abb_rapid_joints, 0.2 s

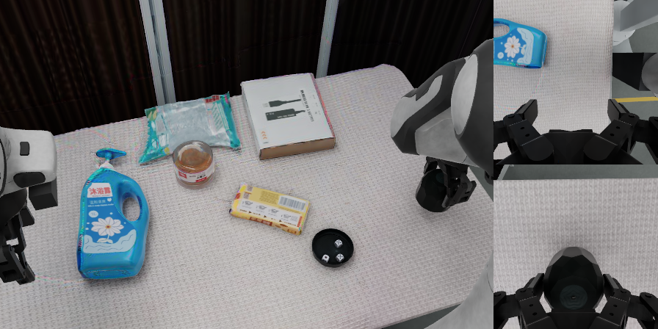R joints -15 8 -13 -144 3 153 14, 417 -473 83, 2 -2 -100, -100 -2 -2, 69. L joints 0 -40 0 -153 -1 111 44, 324 247 296, -3 -1 -100, -100 -1 3, 85. Camera -111 45 949, 61 -15 -78, -24 -97 0
T_ROB_R: MoveAbsJ [-14.8,8.2,-12.7,-143.8,3.3,153.2,13.6], vmax, fine, tool0;
T_ROB_R: g_MoveTo 69.5;
T_ROB_L: MoveAbsJ [0.4,-40.2,-0.3,-153.3,-0.9,111.3,44.5], vmax, fine, tool0;
T_ROB_L: g_MoveTo 84.9;

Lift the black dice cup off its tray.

T_ROB_R: MoveAbsJ [-15.3,12.7,-11.9,-141.6,5.9,153.8,11.2], vmax, fine, tool0;
T_ROB_R: g_MoveTo 29.6;
